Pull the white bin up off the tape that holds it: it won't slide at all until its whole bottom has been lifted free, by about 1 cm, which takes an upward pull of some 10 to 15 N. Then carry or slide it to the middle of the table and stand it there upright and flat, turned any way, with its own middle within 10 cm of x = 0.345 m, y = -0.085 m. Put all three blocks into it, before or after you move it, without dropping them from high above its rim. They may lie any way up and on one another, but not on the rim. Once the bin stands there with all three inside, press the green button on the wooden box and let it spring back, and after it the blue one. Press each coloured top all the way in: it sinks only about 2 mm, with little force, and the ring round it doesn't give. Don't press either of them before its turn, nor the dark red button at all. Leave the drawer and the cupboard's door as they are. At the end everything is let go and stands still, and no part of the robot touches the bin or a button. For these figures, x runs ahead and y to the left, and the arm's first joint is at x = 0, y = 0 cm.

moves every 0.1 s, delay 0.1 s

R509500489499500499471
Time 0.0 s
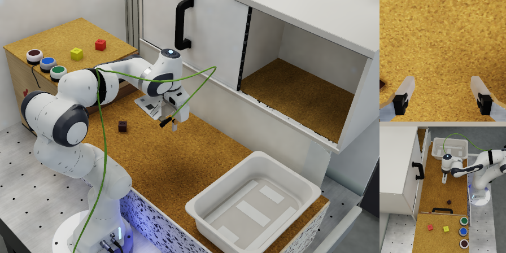C541 R491792590498600506566506425074e413714497

R519500479498499499471
R525499471498499498484
R524498472498499498500
R522498474497499498500
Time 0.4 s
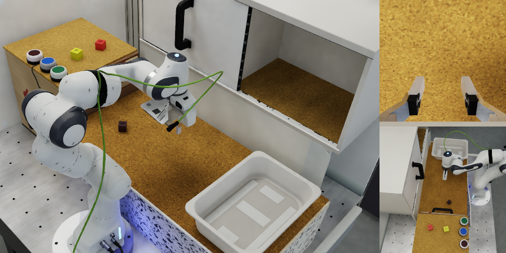C541 R499792581500600503567502426052e412714497

R522499473497499498500
R524499473498499498500
R523499474498499498500
R524499474498499498500
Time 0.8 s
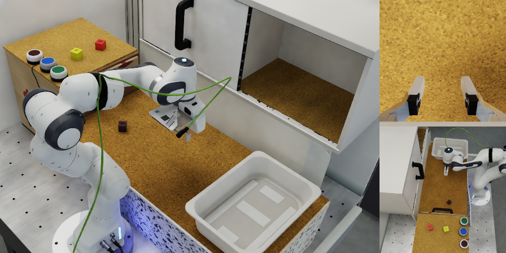C541 R508792570503600500568498427052e412714498

R524499474497499498500
R524499474498499498500
R524499474498499498500
R524499474498499498500
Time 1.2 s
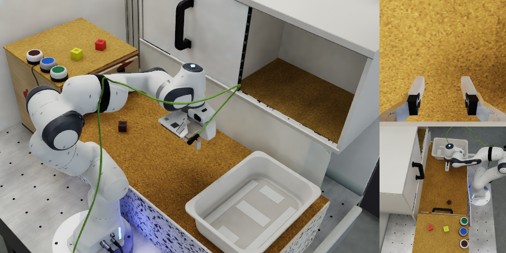C541 R517791559506600496569493428052e412713499

R525500474497499498500
R525499474497499498500
R525499474498499498500
R524499474498499498500
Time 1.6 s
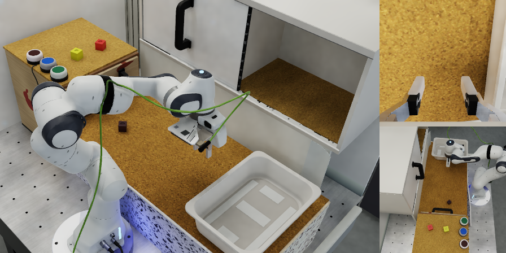C541 R527791547508599493569489429052e415712501

R524500474498499498500
R524500474497499498500
R525499474498499498500
R524505475498499498500
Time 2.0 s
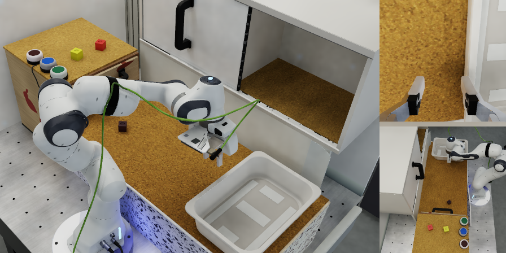C541 R537791535512599489570484430052e419711503

R523511476498499499500
R518521482
R513525488499500499500
R507517494
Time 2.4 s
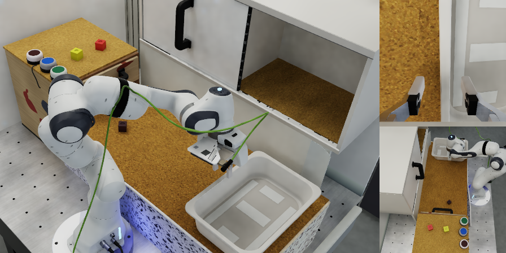C541 R543798529512598487570483431052e423709505

R503515496
R503514497
R503516498
R503514499
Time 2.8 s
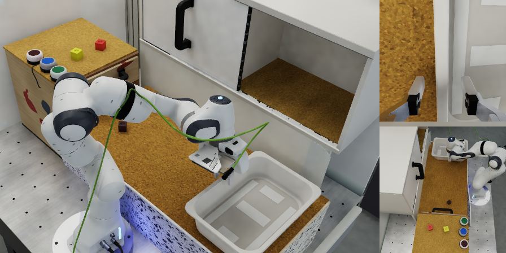C541 R544805527513598487570482431052e426709506

R502508498
R502509498
R502508498
R502507499
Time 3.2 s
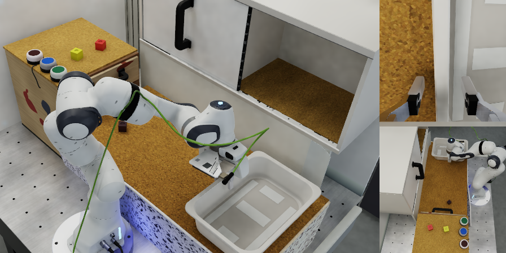C541 R544808527513598487570482431052e428708507

R502506498
R502508498
R502507499
R501504500
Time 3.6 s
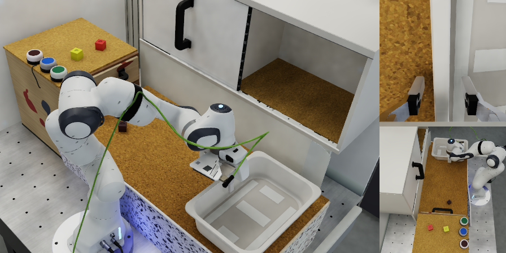C541 R545811527513598487570482431052e429708508

hold
hold
hold
R501500499500500500460
R501500499500500500460
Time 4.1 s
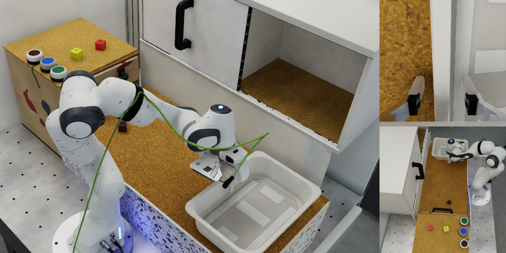C541 R545811527513598487570482431029e430708508

R501500500500500500462
R501500500500500500481
R502499499500500499484
R502499499500500499484
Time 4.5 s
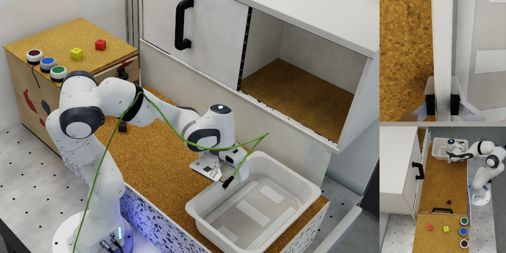C541 R545811527513598487570482431017e428708507

R502499499500500499484
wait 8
R502490499
R502480499
R499467502499500498490
R496456505498500497490
R483470516497500498490
R472491528
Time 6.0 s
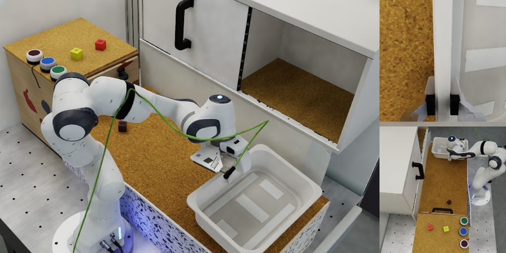C541 R543798529515598485570478432016e423709505

R474501527
R475498524499500498490
R473497526
R473498527
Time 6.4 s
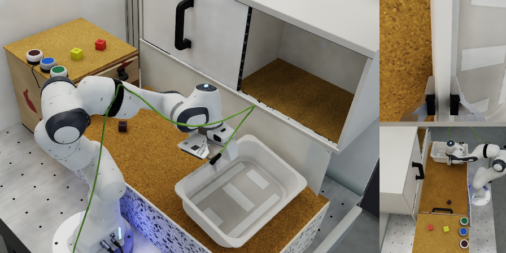C541 R533799540517597483570476432016e417711503

R474499526
R474498525499500499490
R473499526
R473500526
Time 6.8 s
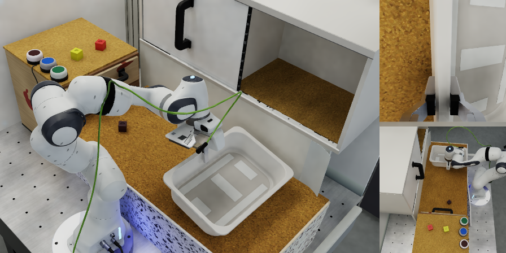C541 R522799552519597482569474433016e412713501

R474499526
R473500526
R473500526
R473500525499500499490
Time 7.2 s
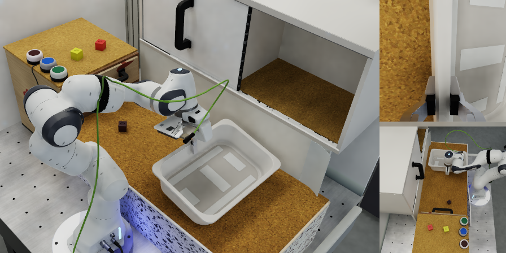C541 R513800562518597482569474433016e410714500

R473500525
R473500526
R474500525
R474500525
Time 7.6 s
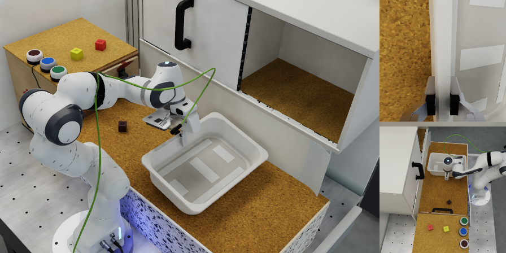C541 R504800572520596482569473433016e410714500

R474500526
R474501527
R474501526
R474501526
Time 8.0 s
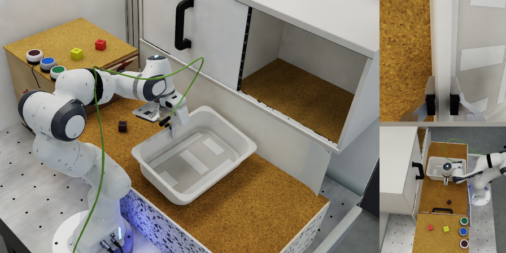C541 R494801583520596482569473433016e411713501

R474501525
R476501523
R485501514
R489504511
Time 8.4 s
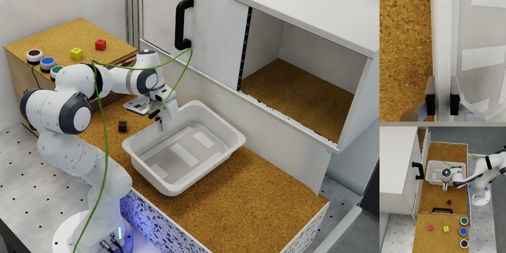C541 R485802592520596482569473433016e413712504

R490508510
R489509510
R492510507
R495509503
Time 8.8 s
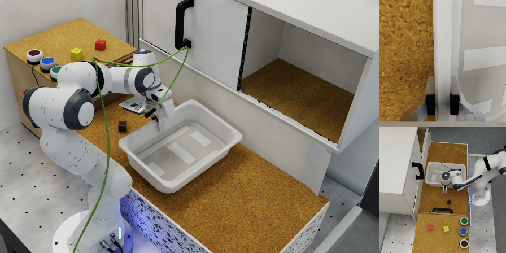C541 R483805595520596481569473433016e415711506

R495511503
R496509502
R498508501
R498508500
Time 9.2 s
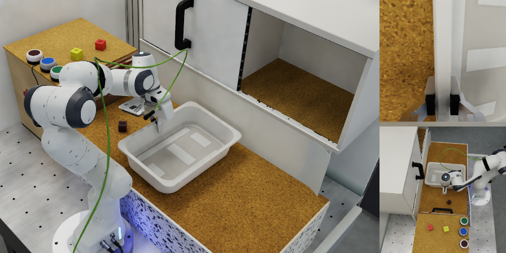C541 R482808596520596481569473433016e416711507

R498509500
R499508499
R499505499
R499502499
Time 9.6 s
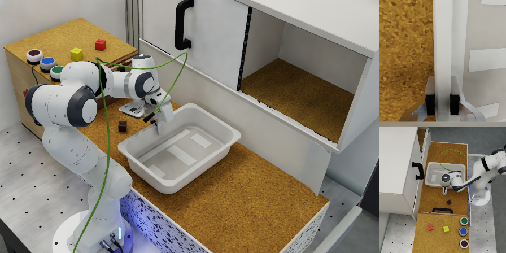C541 R482811596520596482569473433016e416710508

hold
hold
R499501499500499500540
R499501499500499500540
R499501499500499500540
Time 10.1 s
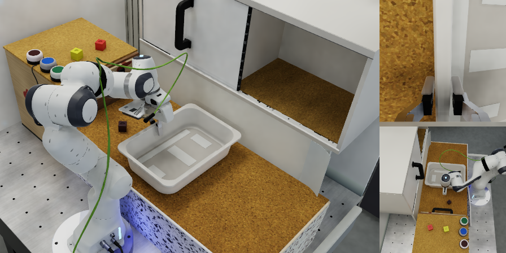C541 R482811596520596482570473433044e416710508

R500499500500500500522
R499499500500500500507
hold
hold
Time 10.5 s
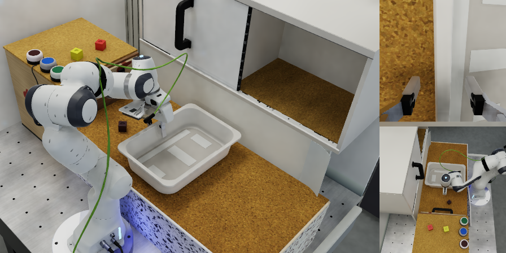C541 R482811596520596482570473433065e416711508

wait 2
R500485500
R500471500
R494460502501505502500
R488462504502510503500
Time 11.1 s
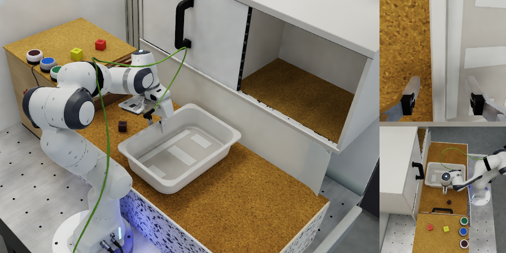C541 R481801596519597482568474431065e414711506

R483474508503513504500
R481484509504515504500
R480493509504516504500
R481495508504516503500
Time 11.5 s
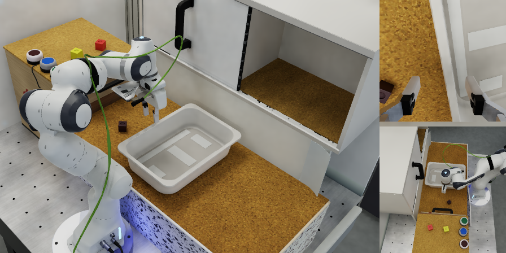C541 R473793600509598485553482417065e412712504

R481497508505516502500
R480500508505516502500
R480505509505516502500
R481508509506516502500
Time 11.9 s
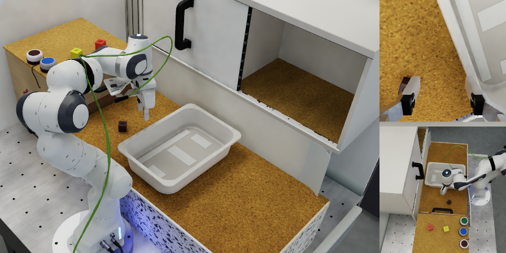C541 R465793603503599490532489406065e410713503

R482512509506516501500
R482514508506516500500
R489509505503510500500
R493509504503507500500
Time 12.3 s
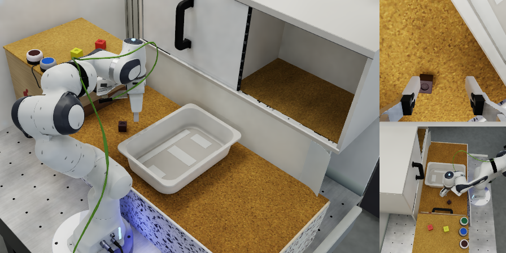C541 R458797607501600497513497401065e408715501

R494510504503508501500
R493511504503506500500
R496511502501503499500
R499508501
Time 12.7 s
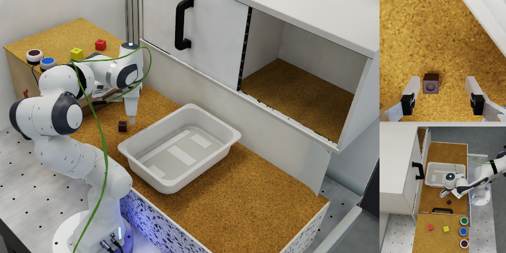C541 R456801608500600500505500400065e407715501

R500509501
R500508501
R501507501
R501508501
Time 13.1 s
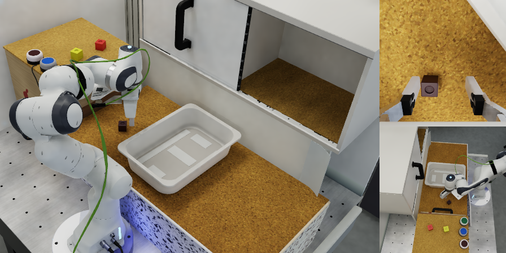C541 R455804608500600500505500400065e407715502

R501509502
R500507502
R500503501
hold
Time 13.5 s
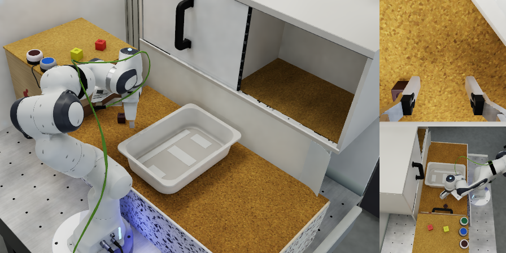C541 R455806608500600500505500400065e407715502

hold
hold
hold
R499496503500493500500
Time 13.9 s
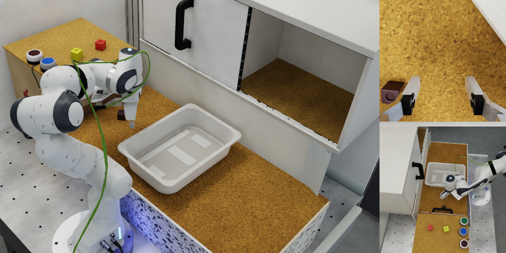C541 R455806608500600500505500400065e407715502

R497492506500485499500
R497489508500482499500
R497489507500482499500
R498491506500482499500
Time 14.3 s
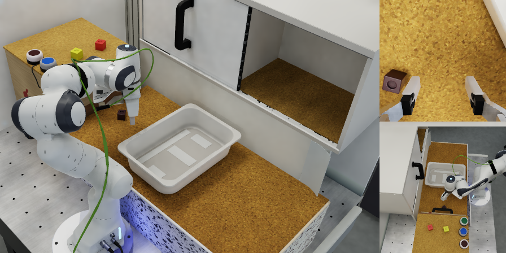C541 R454802611502600501528500404065e409714502

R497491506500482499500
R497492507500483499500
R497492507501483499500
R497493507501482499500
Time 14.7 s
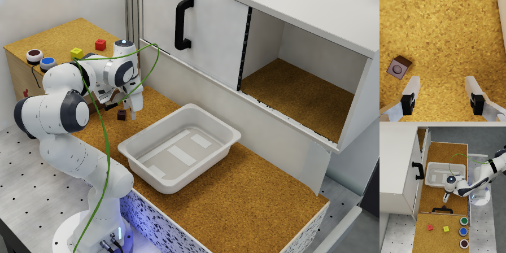C541 R452799614504600502552500415065e411713501

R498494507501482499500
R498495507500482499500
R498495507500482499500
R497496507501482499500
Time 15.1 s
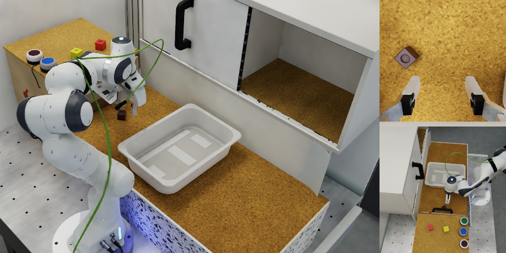C541 R450797616504600504573500432065e414713501

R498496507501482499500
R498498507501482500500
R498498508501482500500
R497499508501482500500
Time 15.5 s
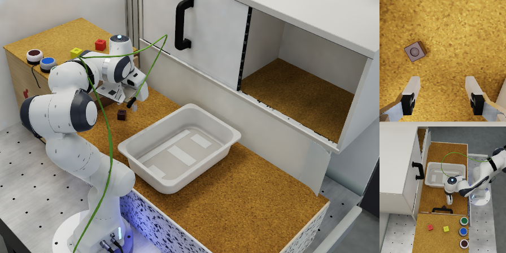C541 R449795619504600507588500453065e417712501

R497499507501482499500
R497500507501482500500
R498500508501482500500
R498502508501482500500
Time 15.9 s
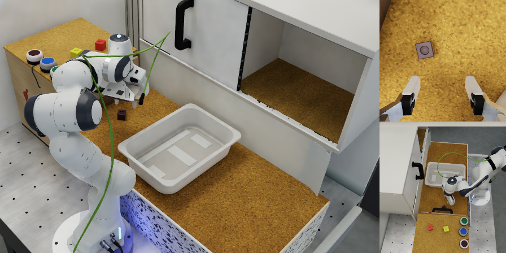C541 R447795622502600510598500478065e420711501

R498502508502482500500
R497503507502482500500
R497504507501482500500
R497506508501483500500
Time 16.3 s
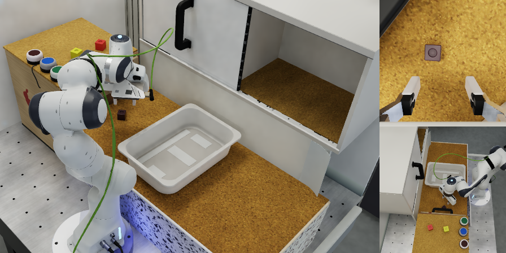C541 R445796625500599512600500505065e424710503

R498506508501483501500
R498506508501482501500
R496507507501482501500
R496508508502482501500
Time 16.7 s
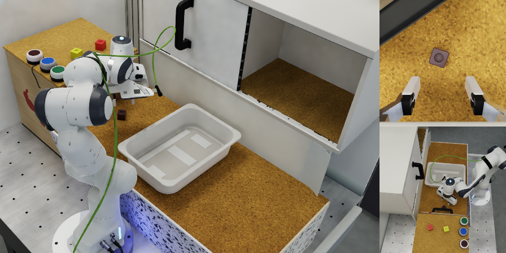C541 R444799628496599513595500531065e427709506

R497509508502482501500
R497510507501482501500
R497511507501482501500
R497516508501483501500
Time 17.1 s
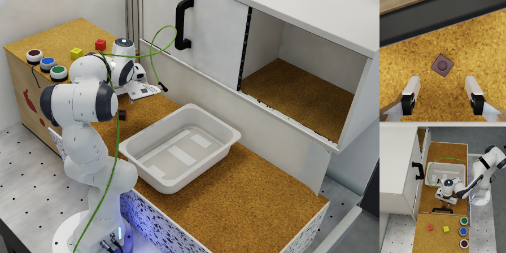C541 R442803630492599513583500555065e430708510

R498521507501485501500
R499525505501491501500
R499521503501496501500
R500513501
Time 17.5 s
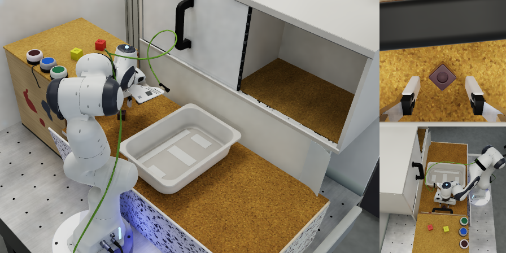C541 R441812632489599513575500566065e433707516

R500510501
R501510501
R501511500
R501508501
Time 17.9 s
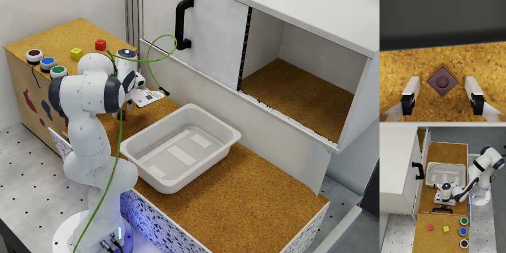C541 R441816632488598513575500567065e433707518

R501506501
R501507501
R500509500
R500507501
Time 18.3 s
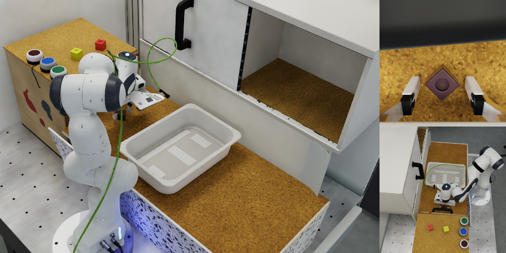C541 R441819632488598513575500567065e434707520

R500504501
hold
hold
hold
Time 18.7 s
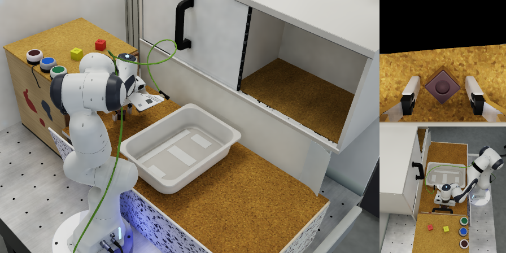C541 R441820632488598513575500567065e434707520

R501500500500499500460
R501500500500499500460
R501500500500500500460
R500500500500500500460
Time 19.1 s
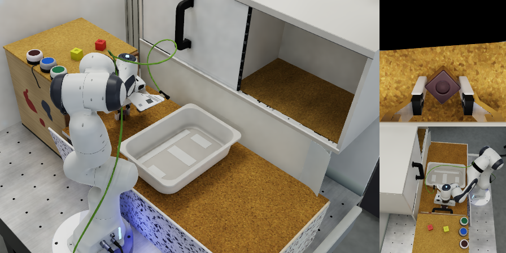C541 R441820632488598513574500567045e434707520

R500500500500500500460
R500500500500500500460
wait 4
R501484500
R501469499
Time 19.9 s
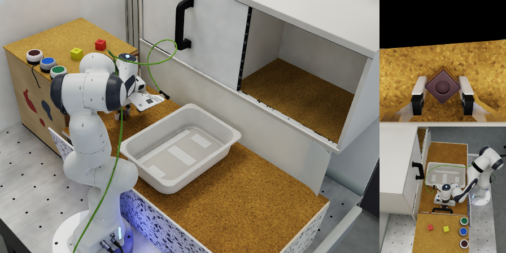C541 R441819633488598513574500567045e433707518

R511455489
R521455479
R529466474
R528474475
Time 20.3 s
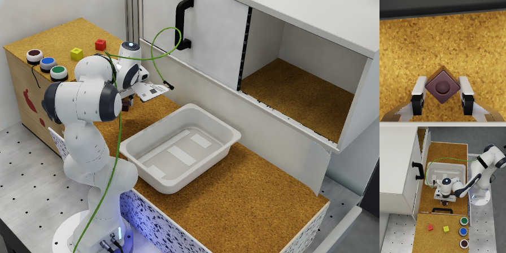C541 R448801626488598513574500567044e431708507

R525482477
R524483478
R523485478
R523486478
